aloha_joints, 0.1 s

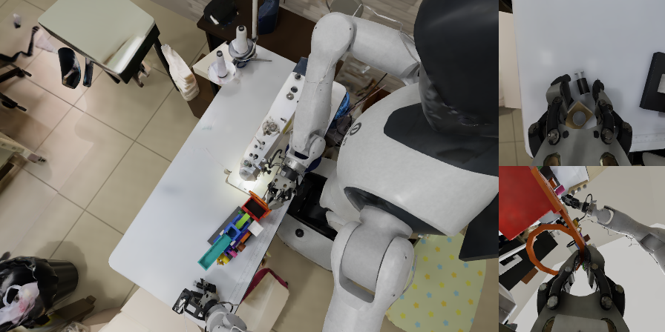R joints 6 -88 -46 -108 -154 -3 34, 205 222 209, 1 96 -27, -85 15 50, 8. L joints -59 18 97 -73 15 -19 0, 286 602 22, 63 -6 -77, 0 -100 8, 38. Camera 237 308 1017, 12 -21 -97, -87 -50 0
[-1.022, 0.316, 1.690, -1.281, 0.267, -0.333, 0.002, 0.31, 0.102, -1.538, -0.795, -1.887, -2.692, -0.056, 0.589, 0.06]

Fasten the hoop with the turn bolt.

[-1.027, 0.319, 1.694, -1.275, 0.268, -0.338, -0.002, 0.32, 0.103, -1.538, -0.795, -1.886, -2.692, -0.056, 0.589, 0.00]
